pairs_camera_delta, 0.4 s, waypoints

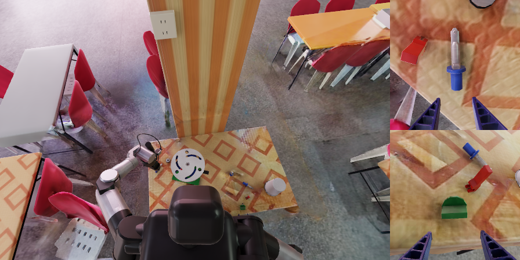R 312 550 1134, 21 -49 84, 90 -23 -36, 54. L -289 281 1273, 7 47 88, 89 38 -27, 37. Camera 1314, -2 -48 -88

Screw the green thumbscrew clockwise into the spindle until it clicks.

R: position x=+8 y=-23 z=+39 rotation rx=+0.2 ry=+0.7 rz=-1.1 grip=+1 | L: position x=+0 y=+0 z=+0 rotation rx=+0.0 ry=+0.0 rz=-0.1 grip=+1
